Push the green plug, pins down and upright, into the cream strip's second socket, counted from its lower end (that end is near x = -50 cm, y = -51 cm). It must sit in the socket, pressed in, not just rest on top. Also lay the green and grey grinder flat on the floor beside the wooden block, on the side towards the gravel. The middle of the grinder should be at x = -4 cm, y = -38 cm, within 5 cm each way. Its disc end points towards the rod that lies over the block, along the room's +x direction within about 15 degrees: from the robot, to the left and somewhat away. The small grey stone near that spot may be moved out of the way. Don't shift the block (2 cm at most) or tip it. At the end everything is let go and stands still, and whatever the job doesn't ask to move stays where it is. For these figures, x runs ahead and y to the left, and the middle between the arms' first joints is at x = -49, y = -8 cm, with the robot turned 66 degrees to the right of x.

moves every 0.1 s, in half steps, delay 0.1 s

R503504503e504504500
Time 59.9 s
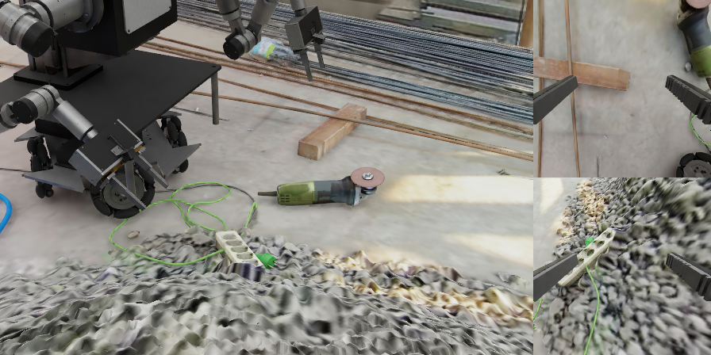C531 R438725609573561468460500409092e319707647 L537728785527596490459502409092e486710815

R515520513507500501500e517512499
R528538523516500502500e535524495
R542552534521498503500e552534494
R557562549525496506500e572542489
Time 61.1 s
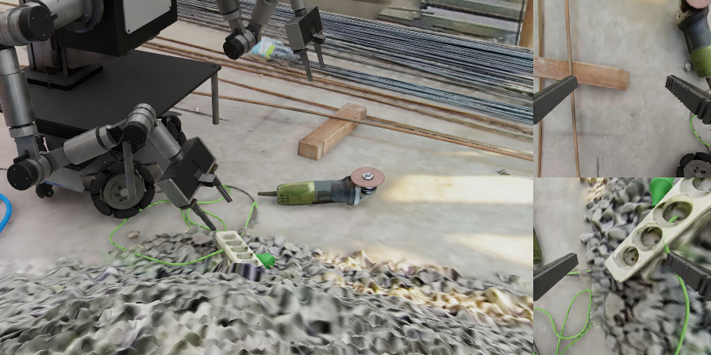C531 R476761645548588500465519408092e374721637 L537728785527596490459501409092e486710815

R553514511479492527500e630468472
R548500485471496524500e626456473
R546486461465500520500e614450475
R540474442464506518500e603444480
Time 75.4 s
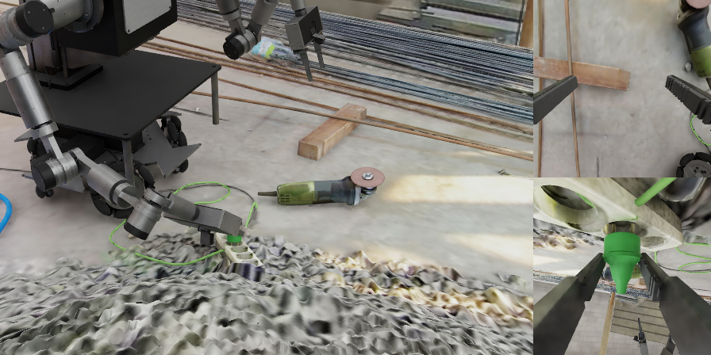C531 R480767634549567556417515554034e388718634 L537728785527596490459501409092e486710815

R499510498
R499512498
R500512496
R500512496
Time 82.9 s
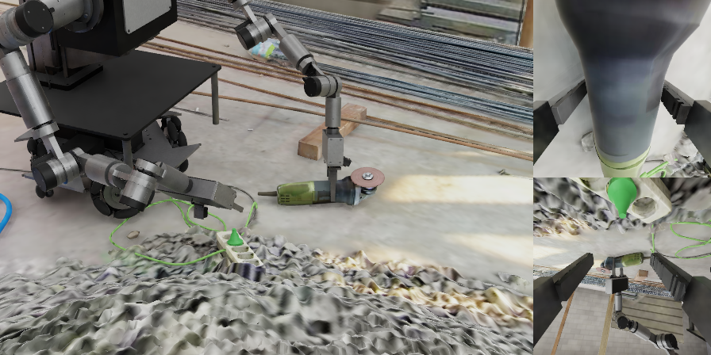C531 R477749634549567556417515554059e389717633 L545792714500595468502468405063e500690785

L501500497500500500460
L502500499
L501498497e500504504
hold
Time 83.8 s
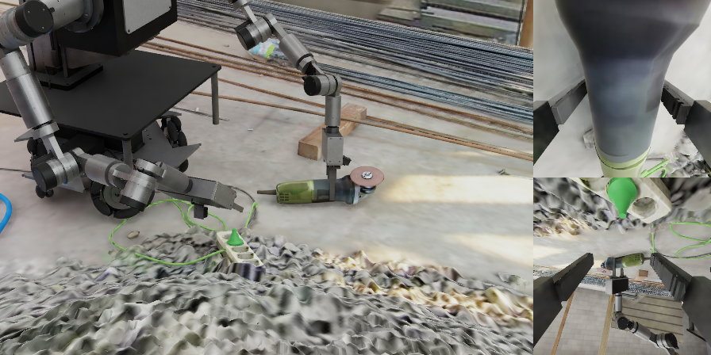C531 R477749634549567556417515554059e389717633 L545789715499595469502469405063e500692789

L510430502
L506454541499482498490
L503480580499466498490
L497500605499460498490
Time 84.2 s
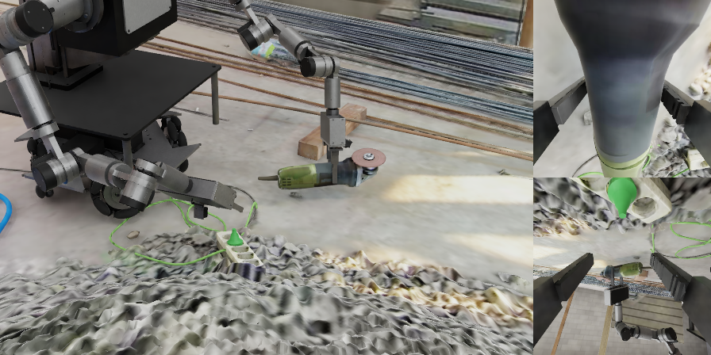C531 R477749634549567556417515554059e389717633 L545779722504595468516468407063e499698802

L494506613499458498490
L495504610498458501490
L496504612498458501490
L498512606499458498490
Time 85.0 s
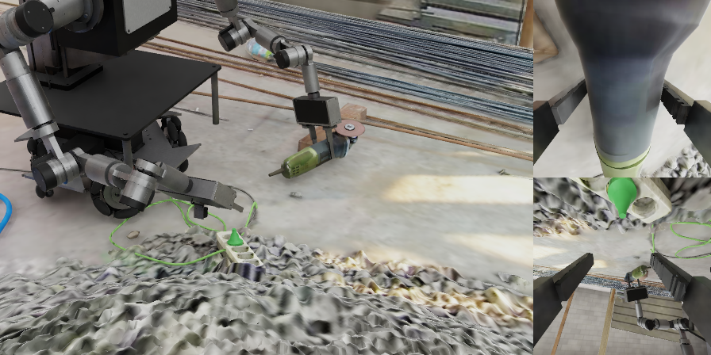C531 R477749634549567556417515554059e389717633 L543788760519595474559468426063e483711833

L503522497
L503514497
L501508497
L499506498
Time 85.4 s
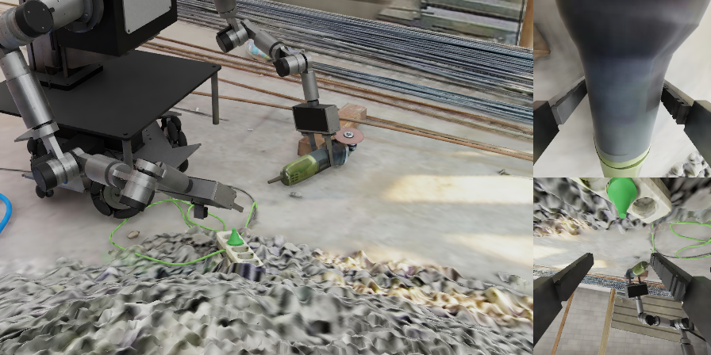C531 R477749634549567556417515554059e389717633 L543792760520595474559468426063e482712833

L499504498
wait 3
L501498497
hold
hold
L503500497
L503500497
L503498497
L503498497
L503498497
L502498495
L502498495
L503496497499500498523
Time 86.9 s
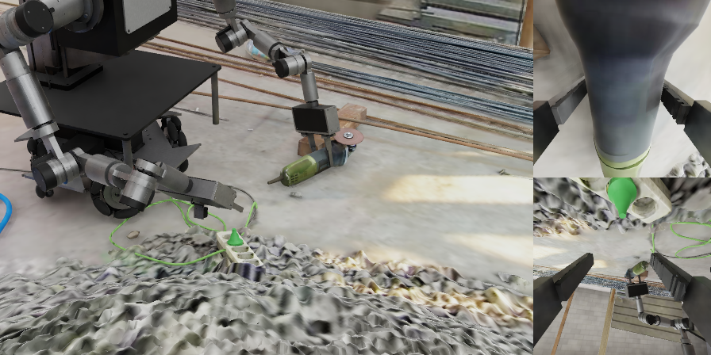C531 R477749634549567556417515554059e389717633 L543792760520595474559467426063e482712833

L501496497499500498523
L499494498497500499517
L499494503
L493474510
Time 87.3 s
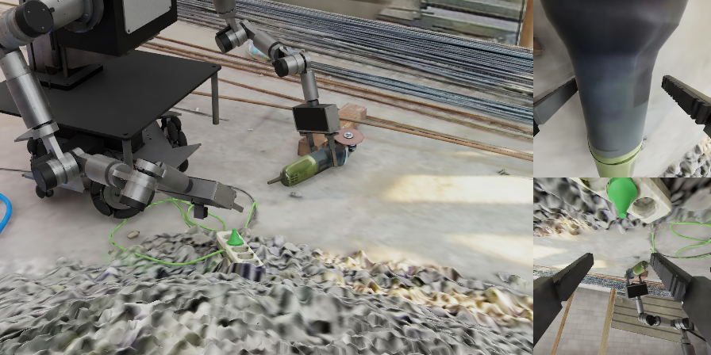C531 R477749634549567556417515554059e389717633 L544790759522594472558465427084e481712834

L489454514
L486422526
L482394537
L484392542
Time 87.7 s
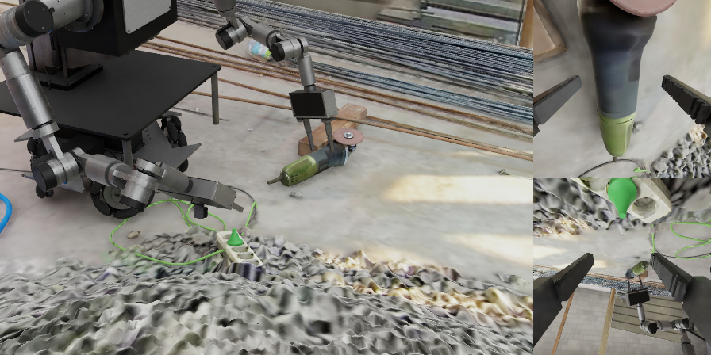C531 R477749634549567556417515554059e389717633 L541773763522593472558464427084e482710840

L489396543
L493426534
L497452521
L498476510
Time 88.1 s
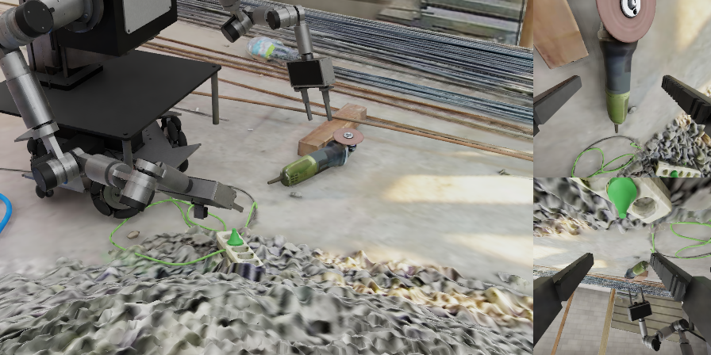C531 R477749634549567556417515554059e389717633 L539757770521594472558465427084e485706846

L501496502
hold
hold
hold
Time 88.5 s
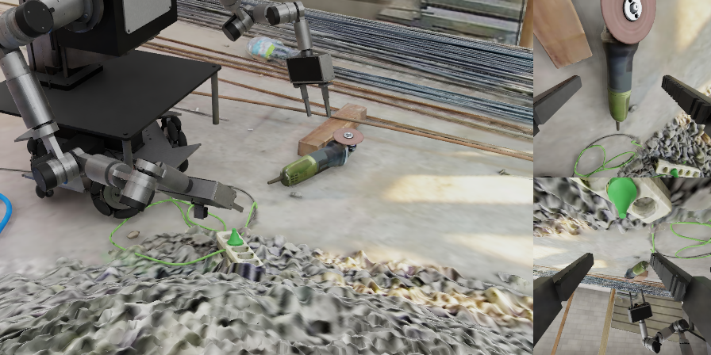C531 R477749634549567556417515554059e389717633 L539756771521594472558465427084e485705847

hold
hold
hold
hold
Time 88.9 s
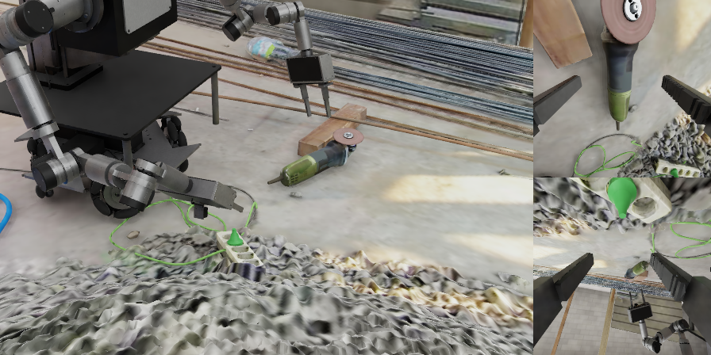C531 R477749634549567556417515554059e389717633 L539756771521594472558465427084e485705847

hold
hold
hold
hold
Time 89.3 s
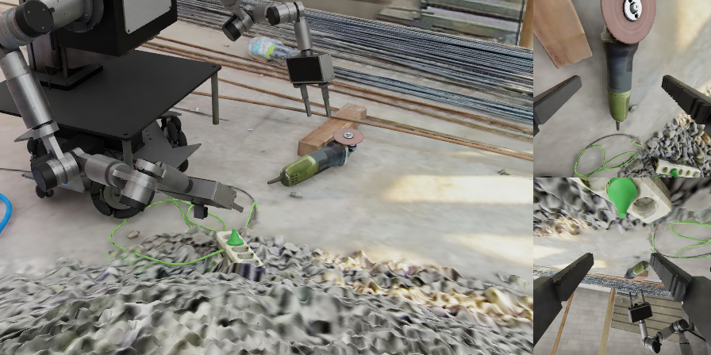C531 R477749634549567556417515554059e389717633 L539756771521594472558465427084e485705847

hold
hold
hold
hold
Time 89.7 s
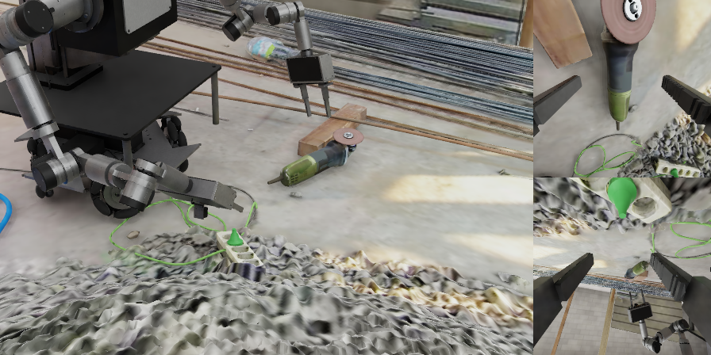C531 R477749634549567556417515554059e389717633 L539756771521594472558465427084e485705847

done
